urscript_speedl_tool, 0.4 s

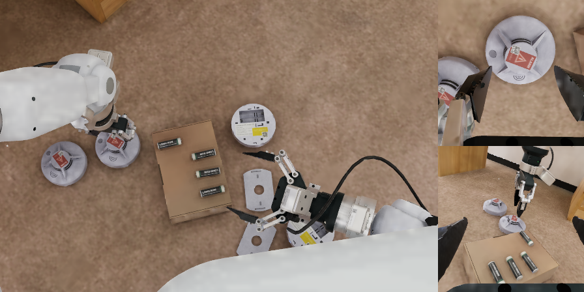R 27 966 240, -92 17 35, 31 -26 92, 97. L -220 1109 368, 0 100 0, 98 0 -18, 65. Camera 1192, 0 95 30, 100 0 0

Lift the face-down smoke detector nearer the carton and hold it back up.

speedl(in_tool([0.000, 0.000, 0.000, 0.00, 0.00, 0.00]), a=5) # right
rq_move(0) # right
speedl(in_tool([0.000, -0.002, 0.000, 0.00, 0.00, 0.00]), a=5) # left
rq_move(77) # left
